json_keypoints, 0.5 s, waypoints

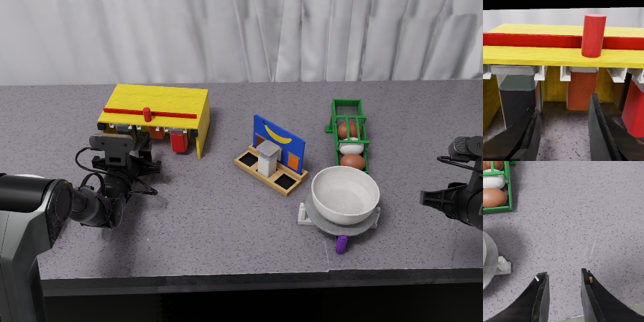R 232 -351 186, 73 -14 -66, -18 -98 0, 23. L 507 229 53, 99 -12 -11, -12 -99 1, 42. Camera -251 0 726, 72 0 -69, 0 -100 0
{"right": {"points": [143.4, -334.0, 265.3, 235.5, -329.2, 185.5, 227.6, -371.9, 185.6]}, "left": {"points": [388.7, 243.1, 65.2, 503.6, 198.2, 52.7, 510.8, 260.3, 52.4]}}

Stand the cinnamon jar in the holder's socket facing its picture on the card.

{"right": {"points": [143.5, -334.0, 265.2, 235.6, -329.0, 185.4, 227.6, -372.1, 185.5]}, "left": {"points": [387.5, 222.8, 55.8, 502.8, 179.4, 43.0, 509.4, 240.2, 42.7]}}
